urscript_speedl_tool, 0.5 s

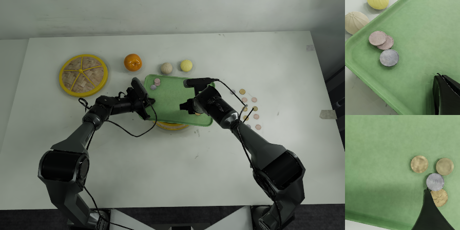R 83 799 339, -3 95 30, 99 0 10, 35. L -97 831 376, 64 66 39, 53 0 -85, 0. Camera 912, -2 93 36, 100 2 0

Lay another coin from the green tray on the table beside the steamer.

speedl(in_tool([0.005, -0.003, 0.014, 0.00, 0.00, 0.00]), a=5) # right
rq_move(167) # right
speedl(in_tool([0.000, 0.000, 0.000, 0.00, 0.00, 0.00]), a=5) # left
rq_move(255) # left
